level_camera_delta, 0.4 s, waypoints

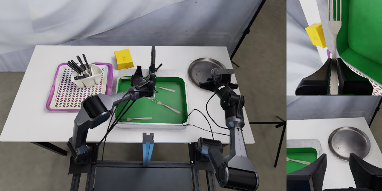R 332 708 460, 5 60 80, 100 -1 -6, 39. L -56 828 548, -34 65 68, -14 68 -72, 10. Camera 974, 0 88 47, 100 0 0

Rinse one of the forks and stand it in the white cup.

R500500500500500500501 L434472525494510526490
